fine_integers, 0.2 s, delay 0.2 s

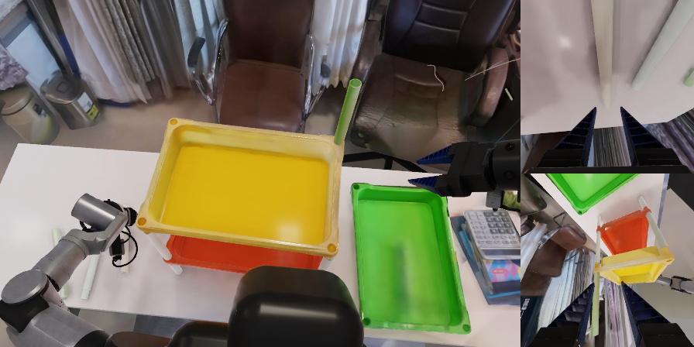R 423 -286 498, 28 58 -77, -90 44 0, 51. L 444 495 63, 30 21 -93, -23 96 14, 47. Camera 7 2 1204, 48 5 -87, 8 -100 -1
42277,-28618,49769,-13320,21273,4850,5107,44426,49521,6259,-2938,27816,2599,4670

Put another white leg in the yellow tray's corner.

42257,-28641,49714,-13330,21292,4853,5192,44181,49413,4012,-2906,27820,2578,4624
